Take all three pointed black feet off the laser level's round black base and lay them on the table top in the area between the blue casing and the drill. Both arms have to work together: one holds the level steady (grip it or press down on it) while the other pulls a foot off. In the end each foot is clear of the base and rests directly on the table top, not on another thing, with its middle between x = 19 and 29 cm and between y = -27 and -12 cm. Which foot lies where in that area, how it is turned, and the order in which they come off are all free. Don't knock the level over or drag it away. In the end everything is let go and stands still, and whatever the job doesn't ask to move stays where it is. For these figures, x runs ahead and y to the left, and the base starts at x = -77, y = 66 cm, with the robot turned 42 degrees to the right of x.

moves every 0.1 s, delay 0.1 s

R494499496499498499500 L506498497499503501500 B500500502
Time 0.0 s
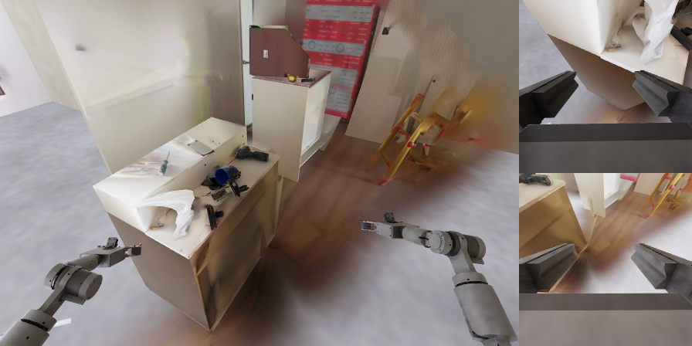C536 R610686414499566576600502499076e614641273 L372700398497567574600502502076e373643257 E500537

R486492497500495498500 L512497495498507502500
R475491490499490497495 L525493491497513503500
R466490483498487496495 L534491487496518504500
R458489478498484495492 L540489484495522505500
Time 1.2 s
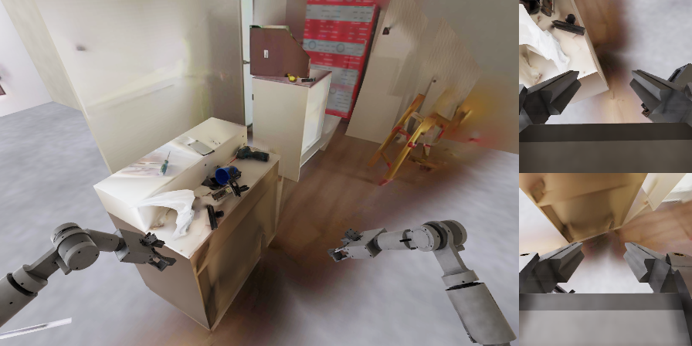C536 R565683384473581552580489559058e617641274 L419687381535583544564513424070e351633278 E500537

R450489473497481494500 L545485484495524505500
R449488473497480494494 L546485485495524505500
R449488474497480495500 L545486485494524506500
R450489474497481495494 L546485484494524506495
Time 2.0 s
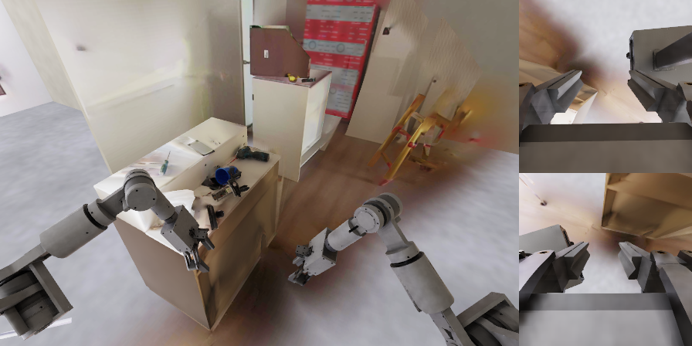C536 R523678357466592521532491594042e598636293 L460674365536593499490503401064e375618318 E500537

R484493495500494499500 L514495496498507501500
R492494499501497500500 L505499498499503501500
R497494503
R498495503
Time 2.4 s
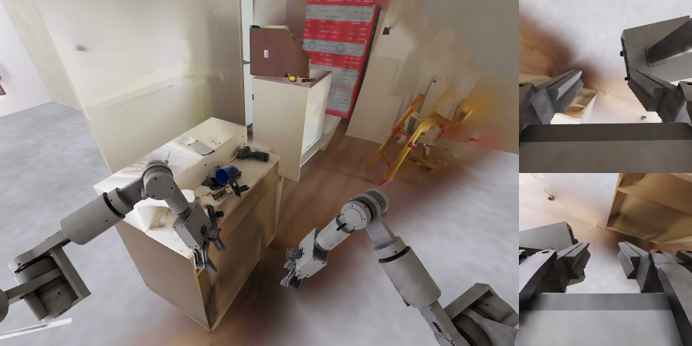C536 R518677354467593517525492596041e594635295 L466672363534594494480501402064e382614323 E500537

R498495503 L499501501
R498495503 L499502501
R498495503
R499497502
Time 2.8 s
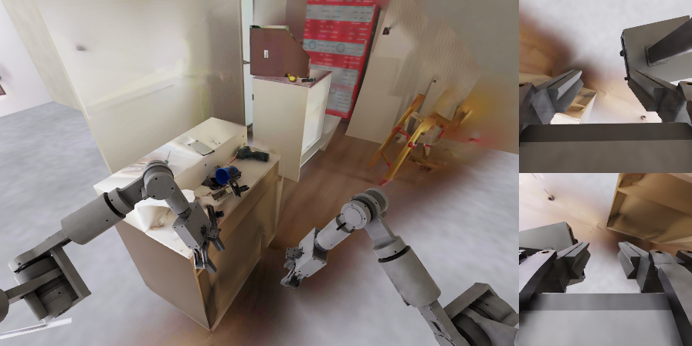C536 R518677354466593517525492596041e594634296 L465672363533594494480500402064e382614323 E500537

R499498501
hold
B504497502
B508494505
B512492507
B515490508
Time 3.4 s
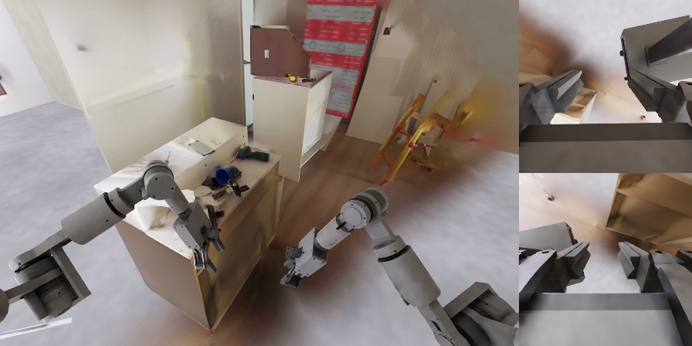C536 R518677354466593517525492596041e594634296 L465673363533594494480500402064e382614323 E500537

B516489509
B516489509
B516488509
B516488509
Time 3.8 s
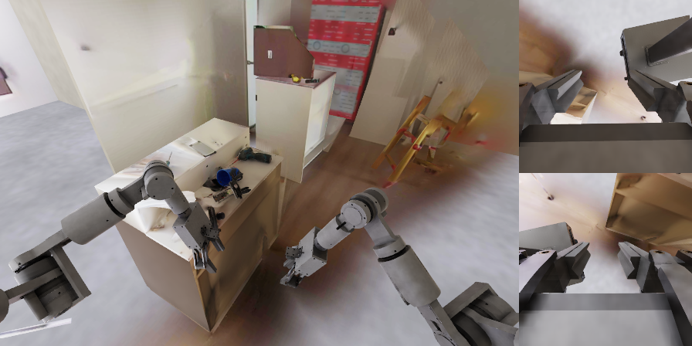C536 R518677354466593517525492596041e594634296 L465673363533594494480500402064e382614323 E500537

B517488510
B517488510
B517489510
B516489510
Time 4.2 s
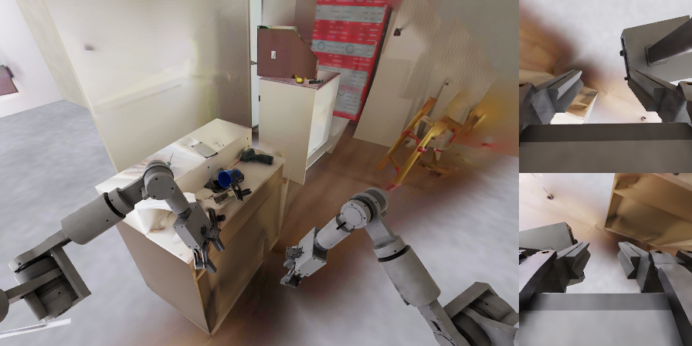C536 R518677354466593517525492596041e594634296 L465673363533594494480500402064e382614323 E500537

B516489509
B516489509
B516488509
B516488509
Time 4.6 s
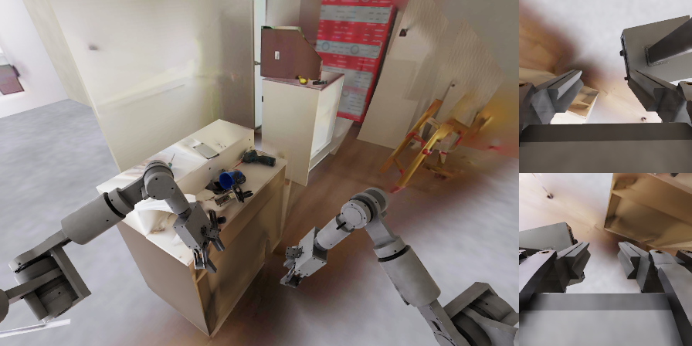C536 R518677354466593517525491596041e594634296 L465673363533594494480500402064e382614323 E500537

B516488510
B517488510
B517489510
B517489510
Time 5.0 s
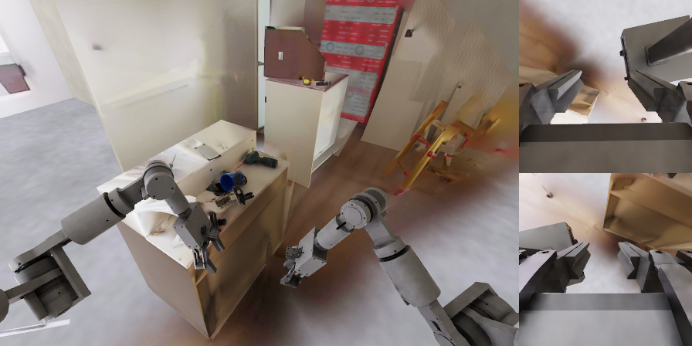C536 R518677354466593517525491596041e594634296 L465673363533594494480500402064e382614323 E500537

B516489509
B516489509
B516488509
B516488510
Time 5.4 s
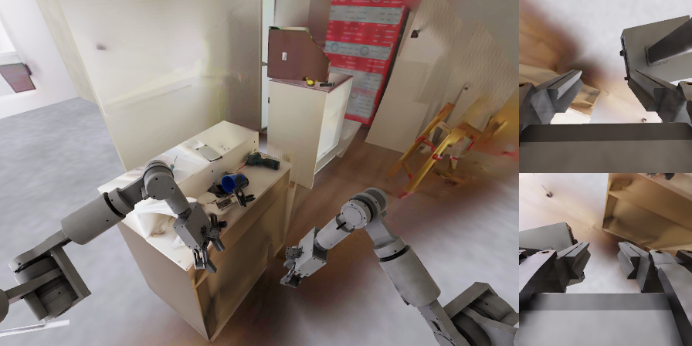C536 R518677354466593517525491596041e594634296 L465673363533594494480500402064e382614323 E500537

B516488510
B516488510
B516489510
B516489509
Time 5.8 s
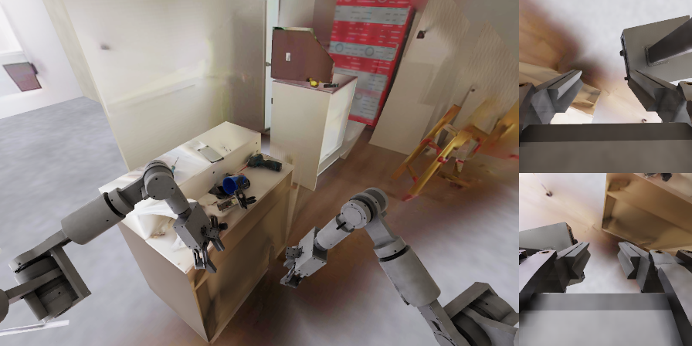C536 R518677354466593517525491596041e594634296 L465673363533594494480500402064e382614323 E500537

B517489509
B517488510
B517488510
B516488510
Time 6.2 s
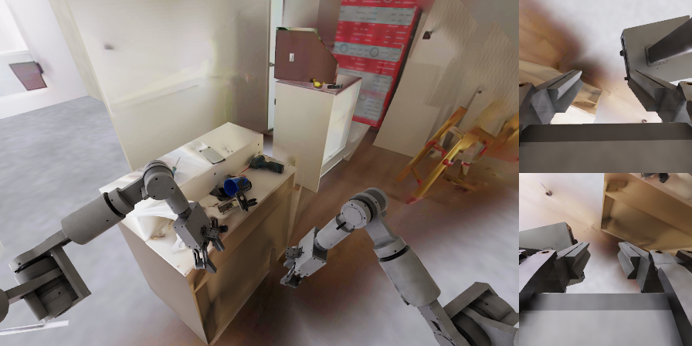C536 R518677354466593517525491596041e594634296 L465673363533594494480500402064e382614323 E500537

B516488510
B516489509
B516489509
B516489509
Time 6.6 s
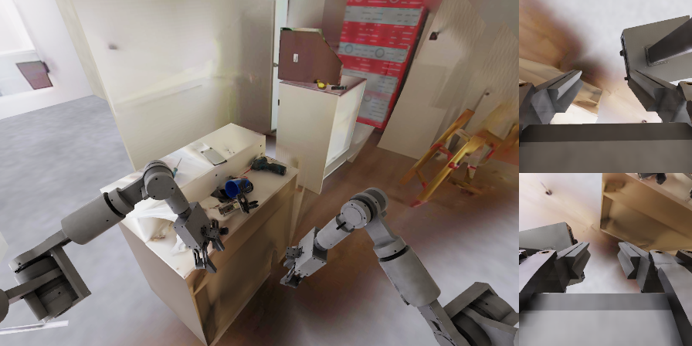C536 R518677354466593517525491596041e594634296 L465673363533594494480500402064e382614323 E500537

B516488509
B516488510
B516488510
B516488510
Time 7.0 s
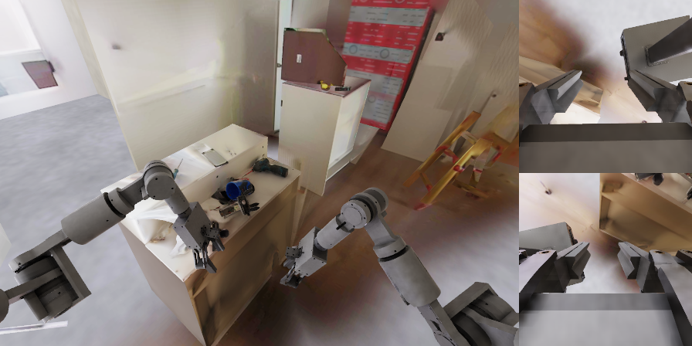C536 R518677354466593517525491596041e594634296 L465673363533594494480500402064e382614323 E500537

B516489510
B516489510
B516489509
B516488509
